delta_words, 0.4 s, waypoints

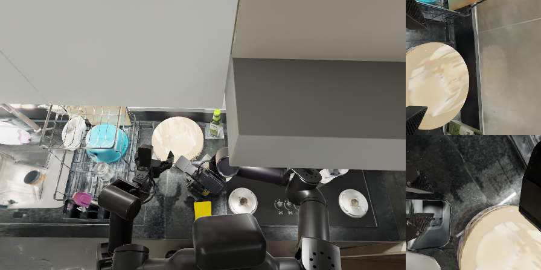R -30 1152 326, -25 93 26, 58 -7 81, 31. L -175 1069 438, 11 59 80, 99 0 -14, 103. Camera 1279, 1 90 43, 100 -1 0

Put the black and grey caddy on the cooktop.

R left 7 down 30 away 4 tipnear 1 close 1
